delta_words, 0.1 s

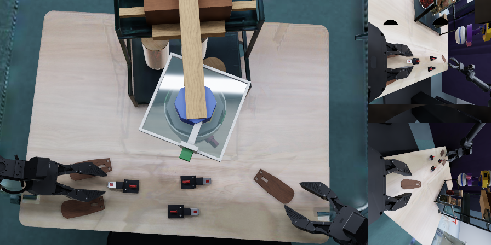R 277 1155 44, -66 57 48, 59 1 80, 64. L -210 1151 79, 82 57 -5, -6 0 -100, 36. Camera 1206, 0 98 20, 100 0 0

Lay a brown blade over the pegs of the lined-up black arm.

R left 11 down 9 away 7 tipaway 0 open 1 L right 0 close 1
